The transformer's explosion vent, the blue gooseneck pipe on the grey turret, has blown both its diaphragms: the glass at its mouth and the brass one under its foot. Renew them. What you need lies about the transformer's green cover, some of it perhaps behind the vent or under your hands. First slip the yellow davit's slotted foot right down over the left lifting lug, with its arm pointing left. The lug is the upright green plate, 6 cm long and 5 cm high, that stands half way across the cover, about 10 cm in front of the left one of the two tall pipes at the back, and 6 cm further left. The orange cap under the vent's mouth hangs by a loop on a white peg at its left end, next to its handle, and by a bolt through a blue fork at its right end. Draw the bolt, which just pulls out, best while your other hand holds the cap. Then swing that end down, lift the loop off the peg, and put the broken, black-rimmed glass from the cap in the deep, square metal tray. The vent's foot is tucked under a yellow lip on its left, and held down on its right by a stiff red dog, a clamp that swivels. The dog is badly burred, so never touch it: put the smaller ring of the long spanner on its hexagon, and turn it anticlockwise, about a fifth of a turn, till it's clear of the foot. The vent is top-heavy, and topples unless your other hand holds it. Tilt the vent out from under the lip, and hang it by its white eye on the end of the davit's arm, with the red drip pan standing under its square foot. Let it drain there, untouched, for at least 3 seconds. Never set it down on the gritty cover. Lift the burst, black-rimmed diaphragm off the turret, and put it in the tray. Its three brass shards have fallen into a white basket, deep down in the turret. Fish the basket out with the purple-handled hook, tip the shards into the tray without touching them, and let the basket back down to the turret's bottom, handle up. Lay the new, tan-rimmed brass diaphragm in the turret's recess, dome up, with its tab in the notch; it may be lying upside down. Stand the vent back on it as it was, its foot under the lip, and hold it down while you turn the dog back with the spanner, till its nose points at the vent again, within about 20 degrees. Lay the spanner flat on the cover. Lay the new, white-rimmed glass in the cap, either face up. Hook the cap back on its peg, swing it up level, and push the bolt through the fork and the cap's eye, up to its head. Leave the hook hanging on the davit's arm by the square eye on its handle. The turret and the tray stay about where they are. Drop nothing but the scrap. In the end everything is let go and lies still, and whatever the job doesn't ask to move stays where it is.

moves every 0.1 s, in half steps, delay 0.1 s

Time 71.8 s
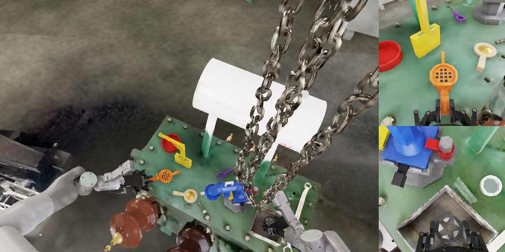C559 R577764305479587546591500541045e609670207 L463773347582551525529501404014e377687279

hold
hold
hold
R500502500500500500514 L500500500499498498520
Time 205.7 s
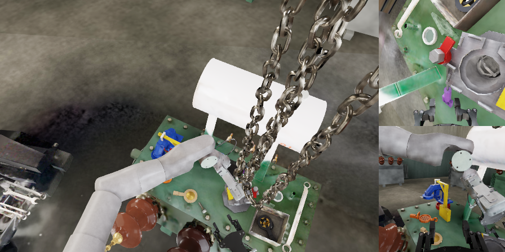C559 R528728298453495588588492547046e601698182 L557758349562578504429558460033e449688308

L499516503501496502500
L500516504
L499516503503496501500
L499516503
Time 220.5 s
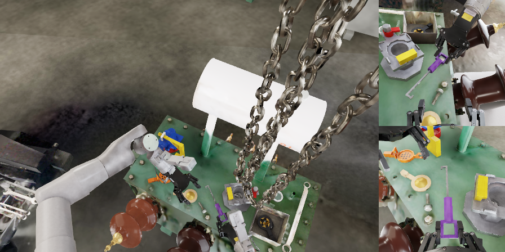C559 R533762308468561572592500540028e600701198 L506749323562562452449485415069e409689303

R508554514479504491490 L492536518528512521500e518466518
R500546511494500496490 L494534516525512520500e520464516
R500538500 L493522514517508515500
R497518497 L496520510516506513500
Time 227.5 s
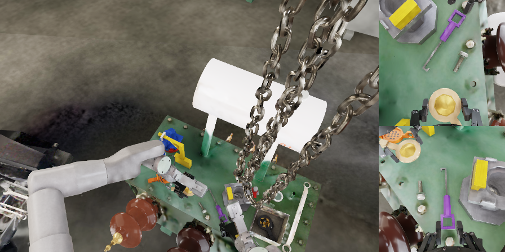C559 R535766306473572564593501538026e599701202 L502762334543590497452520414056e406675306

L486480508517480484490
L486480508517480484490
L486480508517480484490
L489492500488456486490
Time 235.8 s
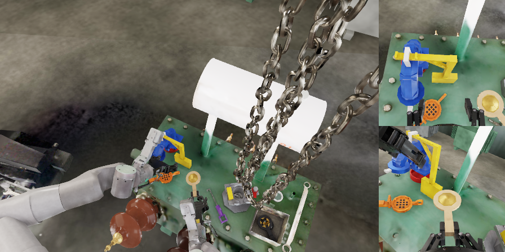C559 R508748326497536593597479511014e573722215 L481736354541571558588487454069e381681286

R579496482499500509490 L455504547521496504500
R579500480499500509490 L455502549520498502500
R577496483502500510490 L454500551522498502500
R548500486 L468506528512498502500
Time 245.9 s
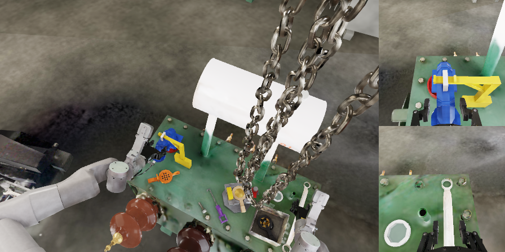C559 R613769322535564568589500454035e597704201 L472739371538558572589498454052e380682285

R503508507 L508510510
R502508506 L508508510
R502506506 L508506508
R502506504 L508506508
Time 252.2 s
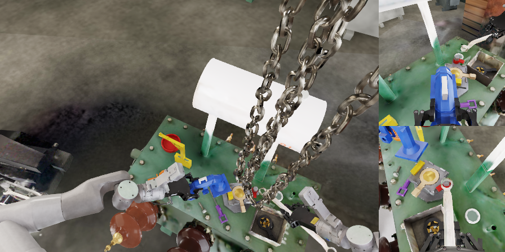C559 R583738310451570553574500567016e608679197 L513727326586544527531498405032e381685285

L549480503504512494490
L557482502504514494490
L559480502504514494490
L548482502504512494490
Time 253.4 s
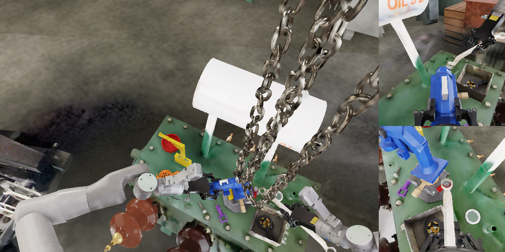C559 R583738310451569553574500567016e608679197 L530728325593535514515500401032e393695292

L504502500502500495490
L504504500500502496490
L505496502
L503494503
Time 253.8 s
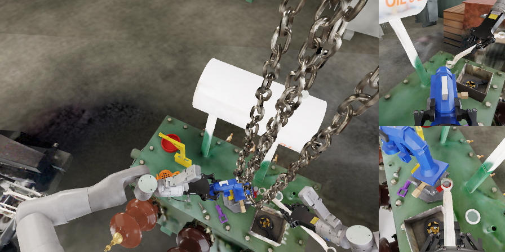C559 R583738310451569553574500567016e608679197 L530730325593533513514500401032e394696292

L503492503
L503490503
L503490501
L503490501
L503490501
L503490503
L503490503
L503492501
L503492501
L503492503
L503492503
L501504502501500493490
L498516501503500486490
L497530499501500491490
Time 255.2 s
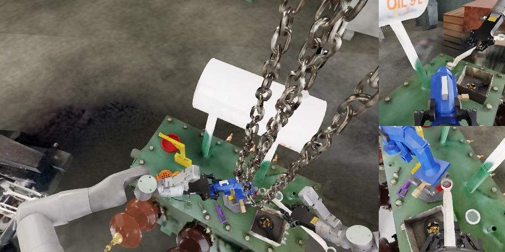C559 R583738310451569553574500567016e608679197 L530730325595529513514501401032e394697292

L497530499
L500516500
L501510502
L503504501500500500490
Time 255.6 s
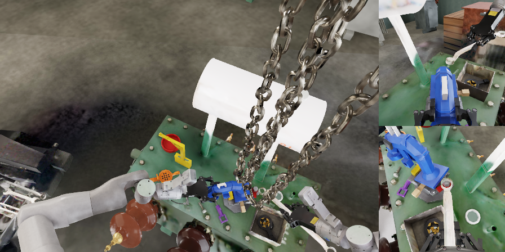C559 R583738310451569553574500567016e608679197 L529736325595528513514500401032e394699290

L500498500499500503490
L500492500499500507490
L499492503499500509490
L499490503500500511490
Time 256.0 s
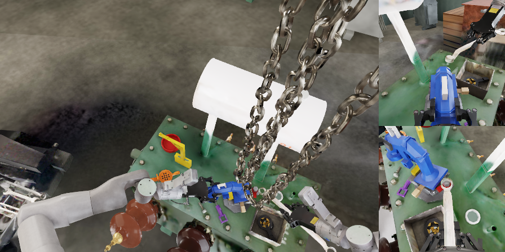C559 R583738310451569553574500567016e608679197 L529736325594531513513500401032e394698291

L501490502499500513490
L506488504498500516490
L510488504499500518490
R495508509 L510490504499500513490
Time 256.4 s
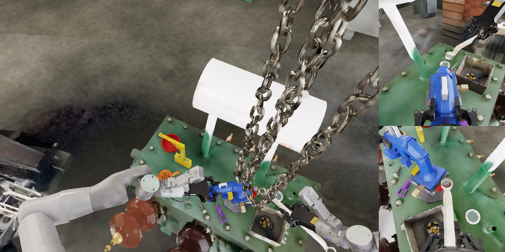C559 R583738310451569553574500567016e608680197 L530735325590541512513500401032e395696293

R489514515 L508492503499500509490
R487516516 L508494503500500506490
R489516511 L508494503500500504490
R492514508 L506496504500500504490
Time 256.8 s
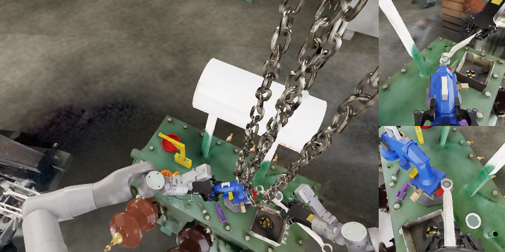C559 R581739313451569553574500568016e608681200 L531734325587547511513500401032e397695295

R494514507498502501490 L503496503
R496512506 L503496503499498503490
R497510503 L503496503
R500508500 L508496503500500506490
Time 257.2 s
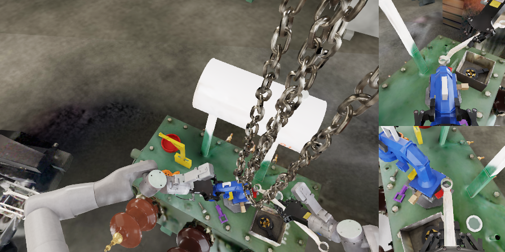C559 R579741315451569553574500567016e607682201 L531734325586549511513500401032e399695296

R501510497 L510496504500500511490
R501510497 L510496504499500509490
R501508497 L506498504
R502504499
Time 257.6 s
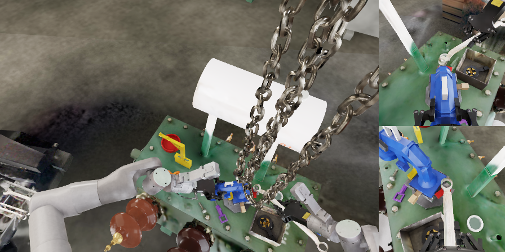C559 R579742315451569553574501567016e607682201 L533733325583554511513500401032e401695298

hold
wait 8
L502502504500500504490
L502504504
L502504504
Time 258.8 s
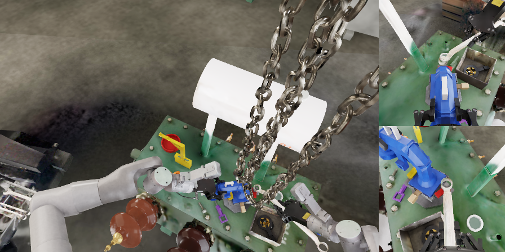C559 R579742315451569553574501567016e607682201 L533733325583555511513500401032e402695298

L501504502
L501504502
L501504502
L501504502
L501504502
L501504502
L501504502
L501504502
L501504502
L499504503
L499504503
L501504502
R500506500 L501504502
R500514500 L499504503
R500514500 L499504503
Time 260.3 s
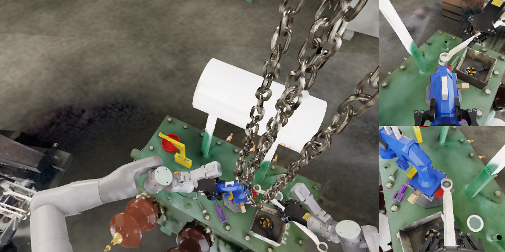C559 R579743314451569553574501567016e607682202 L533733326582556511513500401032e402695298

R500510500 L501504502
R498504501 L501504502
R496502500 L499504503
R498500505 L499504503
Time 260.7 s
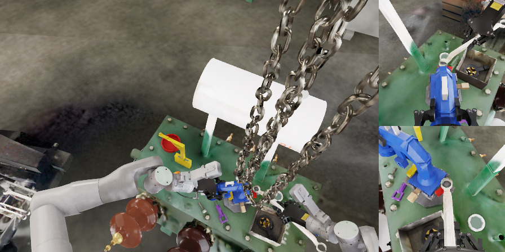C559 R579745314451569553574501567016e607683202 L533733326582556511513500401032e402695298

R501500508 L501504502
R500498504499500498490 L501504502
R494496500498500496490 L499504503
R497492503496500495490 L499504503
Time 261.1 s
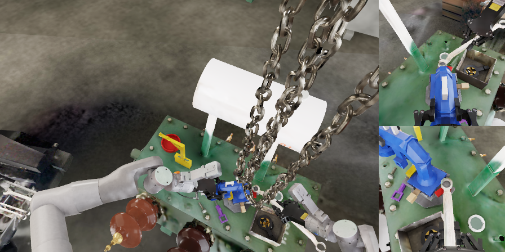C559 R579745315452570553574501567016e607683203 L533733326582556511513500401032e402695298

R501490508493500494490 L501504502
R499488507492500492490 L501504502
R497486503492500490490 L499504503
R497488499495498493490 L499504503
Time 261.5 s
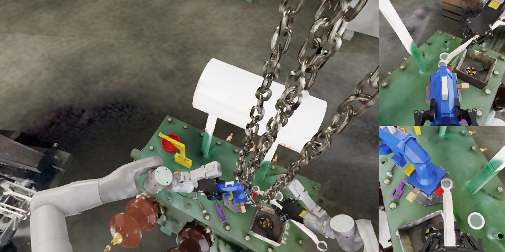C559 R579745315455575549575501567016e607682205 L533733326582556511513500401032e402695298

R498494496 L501504502
R501500497 L501504502
R502504499 L499504503
L499504503
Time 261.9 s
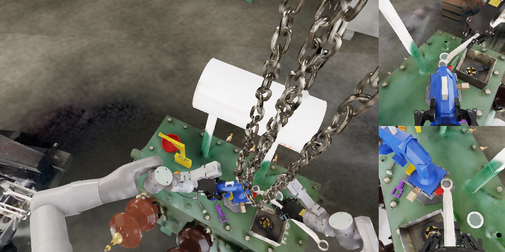C559 R578744315457576548574500567016e607681205 L533733326582556511513500401032e402695298

L499504503
L499504503
L499504503
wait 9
R491502495500516500490 L499504503
R482504488500530500490
R476500484502534499490
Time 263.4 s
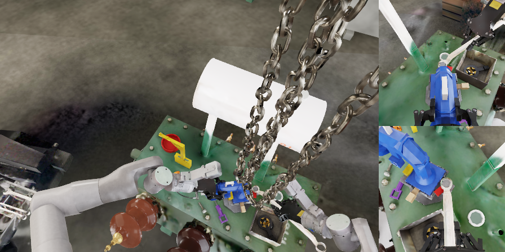C559 R577745314460577550579501561016e607682204 L533733326582556511513500401032e402695298

R474496485502534499490
R475494487502534499490
R474494489502534499490
R472494490502536499490
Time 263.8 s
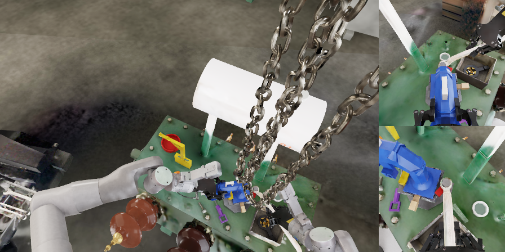C559 R573745312475577558592500539016e607686197 L533733326582556511513500401032e402695298

R471496493503536501490
R470496495503536501490
R471496497502536499490
R470494500502534499490
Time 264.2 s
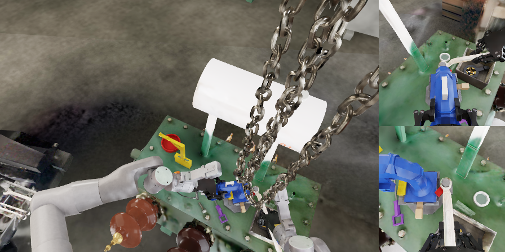C559 R567745310492577563599500512016e603694196 L533733326582556511513500401032e402695298

R468494502503536501490
R469496504501536502490
R468494507501536502490e466540544
R469494509503536501490
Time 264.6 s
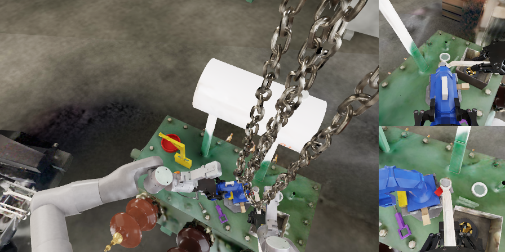C559 R562745310509577563599500486017e597703202 L533733326582556511513500401032e402695298

R470494510502536499490
R469494513503536501490
R472494516502534499490
R498488510500512494490e540322596
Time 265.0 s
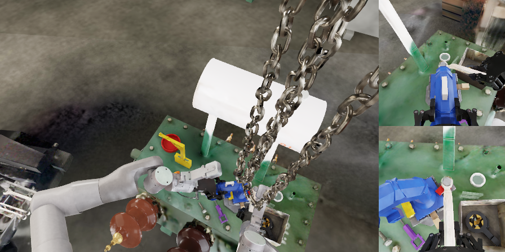C559 R556746311524578559592502460017e596700215 L533733326582556511513500401032e402695298

R513482505501490493490e530380531
R520482501502478495490
R520484501504478498490
R512476504504488498490
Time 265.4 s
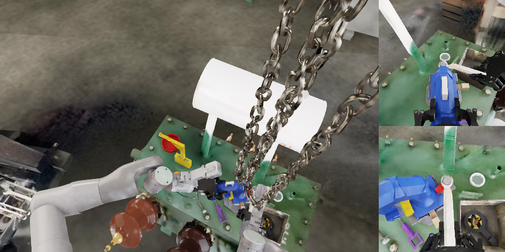C559 R557746310522578559594500466016e602679222 L533733326582556511513500401032e402695298

R506466504
R500460506e503470503
R502460506e504466505
R502472506
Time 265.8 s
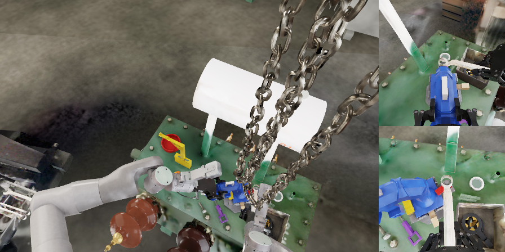C559 R557742310520578560595500470016e604675220 L533733326583555511513500401032e402695299

R502486506
R501494502
R501494502
R501494502
R501494502
R501494502
R501496502
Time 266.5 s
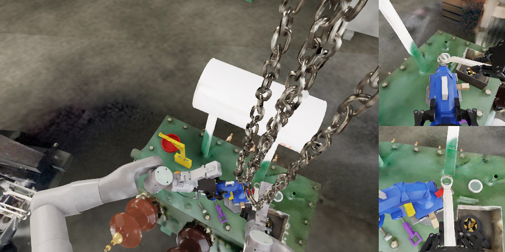C559 R558739311520577561595499470016e604673220 L533733326583555511513500401032e402695299

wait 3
R529502501501498502490 L498502501501498502520
R558508500502496504490 L498502501501498502520
R584512498501498502490 L500500500501500502518
R559512495 L503496497500500500505
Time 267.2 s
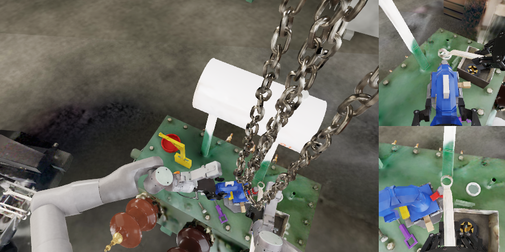C559 R564740311516577562596502473016e606672214 L533734326581557512514501401049e403695299

R557510496500498500490 L504494498
R560512499501494502490 L503492497
R585514495501498502490 L503492497
R556510494 L503492497
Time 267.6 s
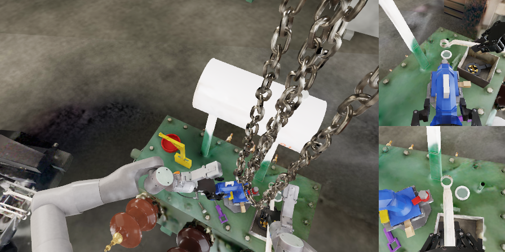C559 R575742311513576563597504476016e609670206 L533735326581557512514501401051e402694298

R557512496500500500490 L479478496
R561516501 L454464493
R582520499500500500490 L442456496
R553516498 L464470496
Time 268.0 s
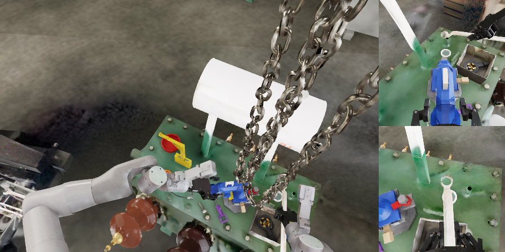C559 R587744312511576565597505478016e610669200 L527731325581557512514500401051e397692297

R551522498 L463498505501500497500
R554530506500502500490 L450518510500498496500
R572536507502506499490e498518496 L438532517
R546526502e498518496 L462520507
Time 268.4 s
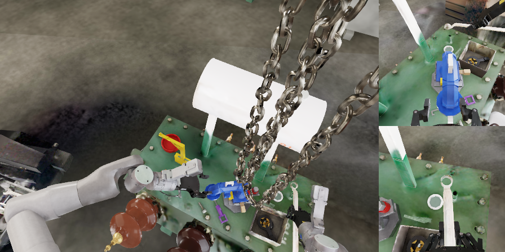C559 R598747313511575566597505477016e610670198 L518731327582555513515501401051e389688292

R534536510501510497490 L461522510499496498500
R537548521502516495490 L451526512
R540558529502518495490 L437538515500496500500
R521540515498510496490 L462522512
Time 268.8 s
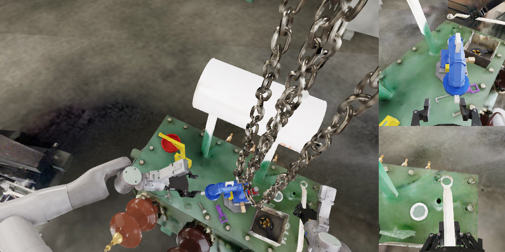C559 R608754317519572566595503469016e609674202 L508737330583554515517500401051e383685287

R515542515500512496490 L461522510500498500500
R520550527502520495490 L451526512500498496500
R519566529501522493490 L437536520499494498500
R506558519500512496490 L438538517
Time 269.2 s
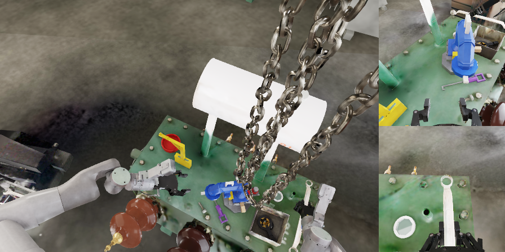C559 R613762322530570564590500457016e607679209 L499742333583553517520500402051e379682283

R499552507499504498490 L440536516500496500500
R503546501 L438536517501494497500
R499530498 L438538517
R497514497 L436538518499496498500
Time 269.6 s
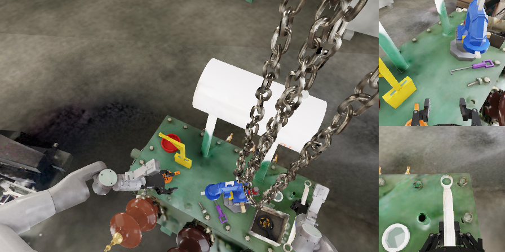C559 R614771324534569564589499454016e604684214 L486750337583552520523501403051e376680280

R499504498 L439536519
R499504498 L438536517499496498500
R499504498 L439536519499494498500
R499504498 L443534515
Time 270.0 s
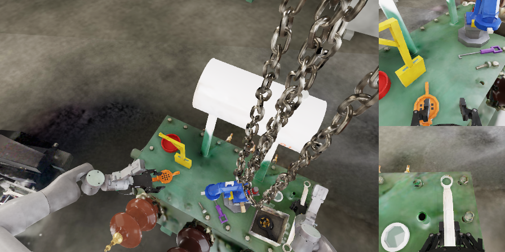C559 R614771324534569563589499454016e603685215 L474757341583551522526500403051e374679278

R499504498 L464522508
R499504498 L473516509502498499500
R501504497 L475512508
L474514506499498498500
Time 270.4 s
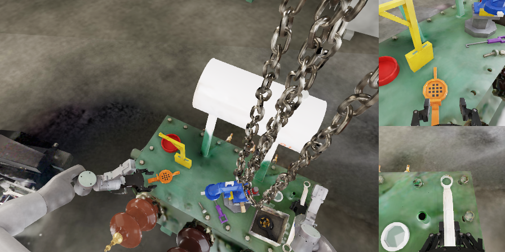C559 R614771324534569563589499454016e603685215 L465762343583550524528501404051e374679278

L481510506
L486508504
L490506502
L493504503e498510494
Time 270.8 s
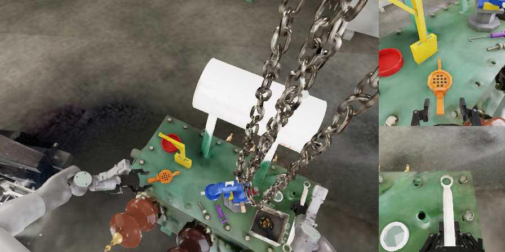C559 R614772324534570563589499454016e603685215 L461765345583550525529500404051e374680277

L494504502e498510494
L494502502501498497500
L494502500
L494500502
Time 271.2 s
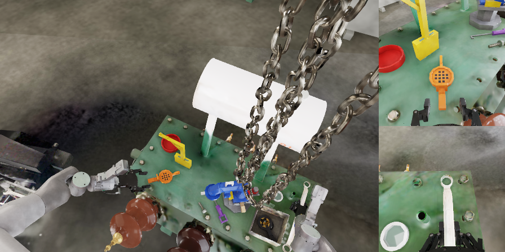C559 R614772324534570563589499454016e603685215 L459766345583550525529500404051e374681277

hold
L502496499
L506496498
L504496500
L504496500
L506496498
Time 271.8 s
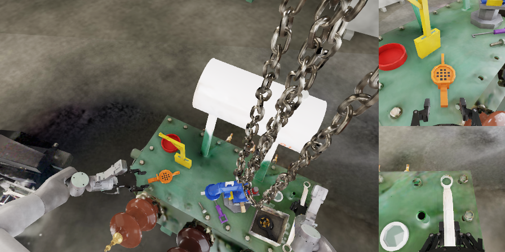C559 R614772324534570563589499454016e603685215 L458767346583550526530500404051e374681277

L506494498
L506494498
L504496500
L504496500
L504494500
L506494498
L506494498
L504494500
R498500501500502500540 L504496500499500498484
R498500501500502500540 L504496500499500498484
R496500502500500500540 L504494498499502498490
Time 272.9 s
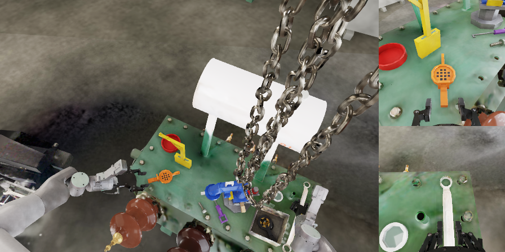C559 R614772324535569563588498453032e603685215 L458767346583550526530500405042e374681277

R498502501501500502521 L504494498
R498502501499500503508 L505494502
R496500500 L505494502
R494500502 L507494501
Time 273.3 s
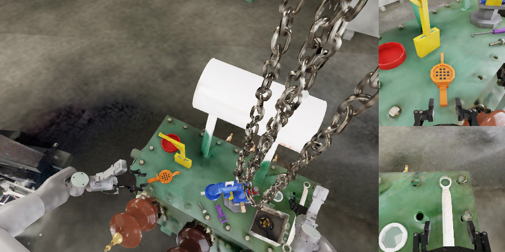C559 R614772324534569563588499453063e603685215 L458767345583550525529499404036e374681277

R496500502 L507492501
R496500502 L507492501
R496498502 L505492502
R496498502 L504492500
R481474495498500501500 L504492500
R467448488494500502500 L505492502
R469446493 L507492501
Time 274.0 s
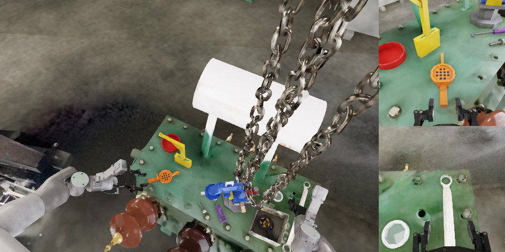C559 R612769322534571562588498453063e604684214 L458767345583550525529499404036e374681277

R460472512490500508500 L506492500
R445498523481502512500 L507492501
R437496535485500511500 L505492502
R459494526492500506500 L505492502
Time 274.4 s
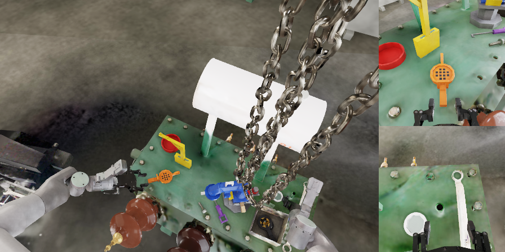C559 R604765324531578554588499452063e603682217 L458767345583550525529499404036e374681277

R468498517493500505500 L505492502
R469500515492500506500 L505492502
R466498516492500506500 L505492502
R471498514493500503500 L505492502
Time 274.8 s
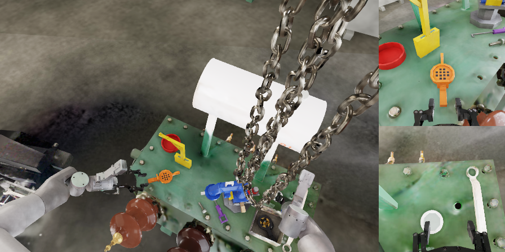C559 R597765327528582549587500451063e601682223 L458767345583550525529499404036e374681277

R477498512493500503500 L504494500
R482498509495500504500 L504496498
R486498508497500503500e491510510
R485500506e492510508
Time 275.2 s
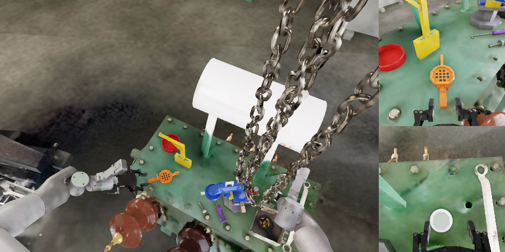C559 R594765329526585546587500451063e598682227 L458766345583549525529499404036e374681277

R483504505494500502500
R484504502494500502500
R487500505
R493498503
